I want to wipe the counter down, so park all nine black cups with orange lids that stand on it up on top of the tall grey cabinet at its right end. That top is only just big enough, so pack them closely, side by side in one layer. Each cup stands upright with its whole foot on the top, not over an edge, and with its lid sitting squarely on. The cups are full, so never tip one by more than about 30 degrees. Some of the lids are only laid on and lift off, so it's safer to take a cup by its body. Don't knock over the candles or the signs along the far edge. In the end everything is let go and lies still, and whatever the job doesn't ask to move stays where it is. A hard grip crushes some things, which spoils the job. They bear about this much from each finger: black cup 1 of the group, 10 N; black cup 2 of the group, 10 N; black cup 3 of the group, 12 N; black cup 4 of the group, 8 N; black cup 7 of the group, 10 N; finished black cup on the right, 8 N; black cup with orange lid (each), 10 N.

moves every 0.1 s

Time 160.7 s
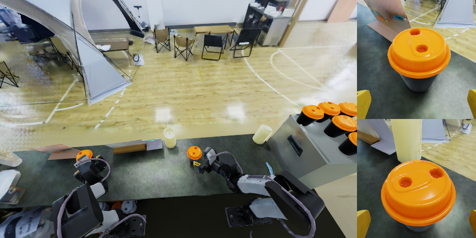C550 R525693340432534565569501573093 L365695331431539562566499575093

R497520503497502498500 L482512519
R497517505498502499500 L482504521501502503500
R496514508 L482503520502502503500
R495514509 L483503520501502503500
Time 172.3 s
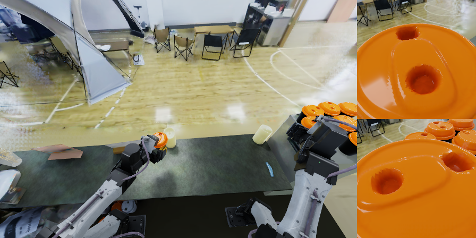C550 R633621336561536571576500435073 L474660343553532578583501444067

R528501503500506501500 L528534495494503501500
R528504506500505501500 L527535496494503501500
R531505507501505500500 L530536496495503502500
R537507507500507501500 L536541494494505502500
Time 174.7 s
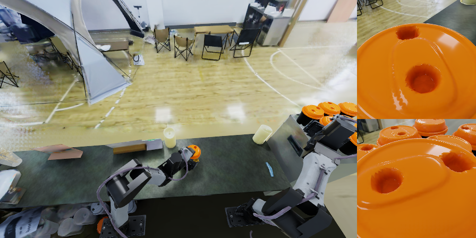C550 R661630344572532562565500424073 L518699346567536565569500428067

R506529504497499505500 L508517501
R506529504497499505500 L509517501
R505528504497499505500 L508516500
R504527503497499504500 L506514499
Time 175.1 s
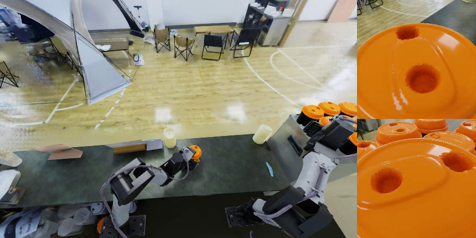C550 R662631344572532561565500424073 L519701347567537565569500428067

R504526502497499504500 L505511499
R503525502497499504500 L504510499
R503524502497499504500 L504510499
R503524502497499504500 L504510498
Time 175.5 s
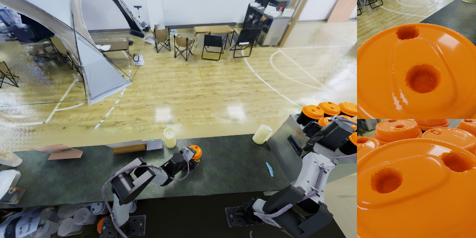C550 R662634345572533561565500424073 L520702347567537565570500428067

R502519502497499504500 L503509498
R501511501499499503500 L502504499
R500504501
R500502500
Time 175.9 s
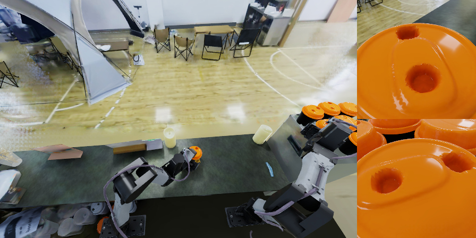C550 R662637345570536561566501424073 L520703347567537565570499428067

hold
hold
hold
R500501500500500500509 L500501499500500500527
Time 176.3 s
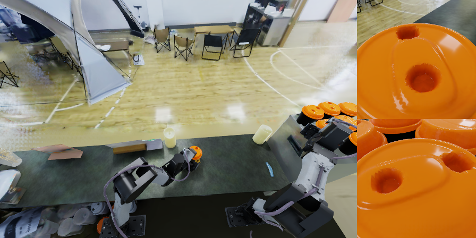C550 R662637345570536562566501425075 L520703347567537565570499429074

R500500500500500500509 L500501500500500500527
R500501500500500500505 L500501500500500500513
hold
hold
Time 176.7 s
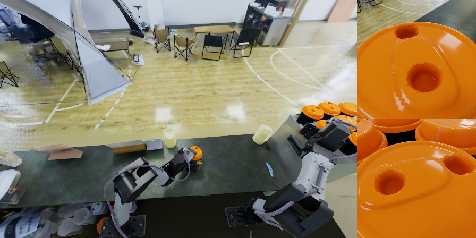C550 R662638345570536561566501425081 L520704347567537565570499428093

hold
R495494495 L495495495
R489489491 L490491491
R484484487 L484486486
R481476485 L480481482
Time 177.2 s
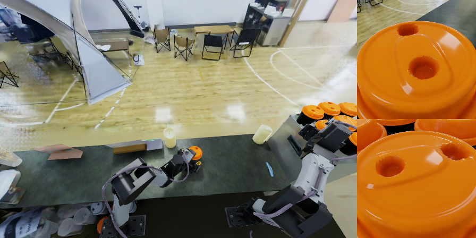C550 R660638343569539561566501425081 L518702345567537565570499428093

R480472485502500497500 L478477481
R480473485502500497500 L477479479
R477467483502500497500 L472477475
R473461480503500497500 L468475471
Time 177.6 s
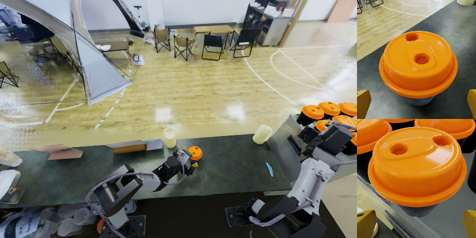C550 R654635337568542560566500425081 L512694339567537565570499429093

R476458483504500495513 L474479476
R482458487505500494513 L482486484
R486466491504501495506 L487497488
R489473493503500496500 L487502488
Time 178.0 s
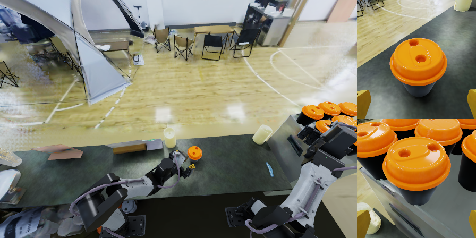C550 R649629333569540560566500425093 L508689335567536565570499429093

R490474493503501496500 L488500489
R489472493504500496500 L489499490
R489471493504500495500 L489500490
R489471493504500495500 L489501490
